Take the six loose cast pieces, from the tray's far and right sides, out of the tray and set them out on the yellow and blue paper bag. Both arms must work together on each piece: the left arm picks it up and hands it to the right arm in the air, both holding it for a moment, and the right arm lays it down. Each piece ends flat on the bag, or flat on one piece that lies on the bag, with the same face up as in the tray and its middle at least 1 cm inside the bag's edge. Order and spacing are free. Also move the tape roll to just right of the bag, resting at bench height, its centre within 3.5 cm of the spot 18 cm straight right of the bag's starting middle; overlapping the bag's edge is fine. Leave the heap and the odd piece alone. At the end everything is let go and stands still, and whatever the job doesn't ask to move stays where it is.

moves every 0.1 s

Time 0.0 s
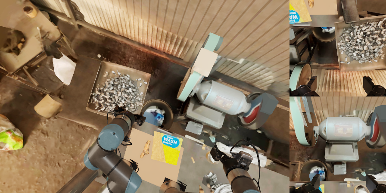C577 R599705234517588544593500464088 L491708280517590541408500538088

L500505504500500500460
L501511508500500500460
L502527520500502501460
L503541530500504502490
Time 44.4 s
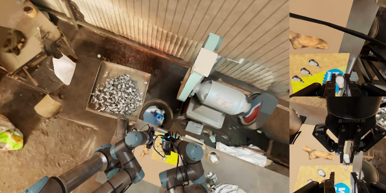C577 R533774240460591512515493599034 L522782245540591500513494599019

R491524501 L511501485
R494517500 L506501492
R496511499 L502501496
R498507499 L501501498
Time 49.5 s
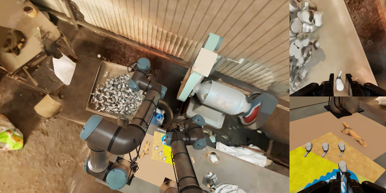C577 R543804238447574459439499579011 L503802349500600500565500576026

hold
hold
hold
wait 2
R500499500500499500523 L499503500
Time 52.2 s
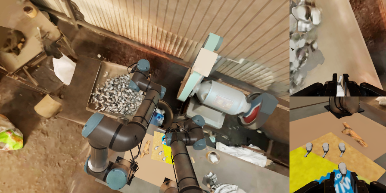C577 R543804238447574460439499579034 L503807349500600499564501577015

R508484507500501499500 L499471495
R511477509 L499458493
R511473510501504496500 L496454483501499499490
R510471510501507494500 L494454475501498498490
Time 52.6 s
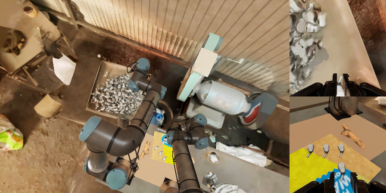C577 R545799240447575460440500580034 L502799347500600500564500577015

R505470508502512492500 L491458459500496496490
R502469507502515490500 L488463446500493495490
R497468505503519488500 L484469429500490492490
R493468503504521487500 L481473417499487490490
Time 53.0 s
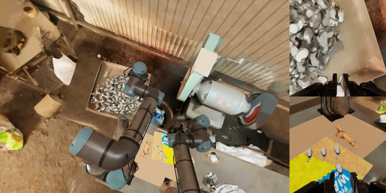C577 R546792242449580467450503586034 L499790335504600499560498580015

R487466502505526486500 L480479407499484488490
R482465501506529485500 L479483401498482486490
R477462499507533485500 L484487403498482486490
R473460498507536486500 L488490406498482486490
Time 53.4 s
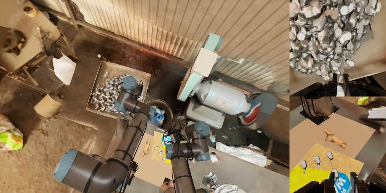C577 R542783242454587482472504596034 L495785312515599499547494588015

R472461497507533489500 L496492410497482486490
R473463496506529491500 L502493412497483486490
R478470496505520495500 L511494415496483487490
R482476497503513497500 L517495418496484487490
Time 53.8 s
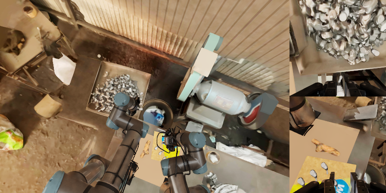C577 R535774241459591497496501600034 L494784291526597499533492594015

R488484498502507499500 L525496420496485488490
R493491499501503499500 L531497422496486489490
R496495499 L539498424496487490490
R499498499 L544499425496488490490
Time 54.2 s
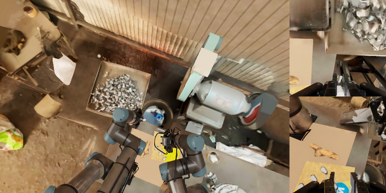C577 R533771241459591500500500600034 L501783272535594500520493598015

L553499423497491492490
L559499421497493493490
R500502500 L557500426498496496490
R499504500 L553500433499498497490
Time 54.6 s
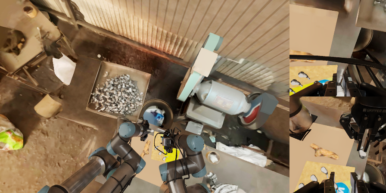C577 R533771241460592500500500600034 L515782254540592500513494599015

R497508500 L541500448
R495512500 L531500461
R495512500 L520500475
R495511500 L512500486
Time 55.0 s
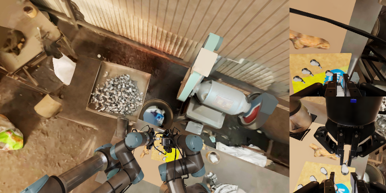C577 R532773241460592500500500600034 L523783243541591500513495599015

R497508500 L506500493
R498505500 L503500497
R499504500 L501500499
R500502500 L501500499
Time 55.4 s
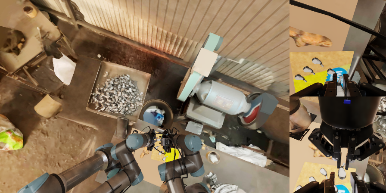C577 R531774241460592500500500600034 L524783242541591500513495599015

hold
hold
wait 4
R498505500500500497500
R495510500500499494500
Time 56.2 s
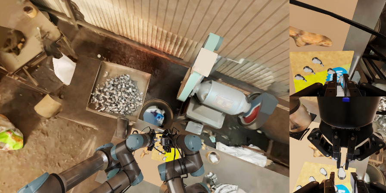C577 R531775241460592500500500600034 L524783242541591500513494599015

R494514500500499492500
R493516500499499491500
R494512500500499493500
R496508500500499495500
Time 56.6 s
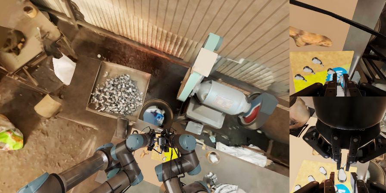C577 R530778241466594500499500600034 L524783242541591500513494599015

R497505500500500497500
R499502500
hold
hold
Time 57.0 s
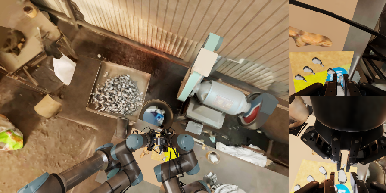C577 R529779241468595500499500600034 L524783242541591500513494599015

hold
R499500500500500500466
R499500500500500500466
R499500500500500500466
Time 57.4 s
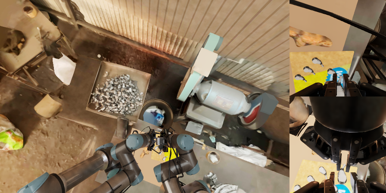C577 R529779241468595500499500600029 L524783242541591500513494599015

hold
R500500500500500500477
R500500500500500500483
R500500500500500500483
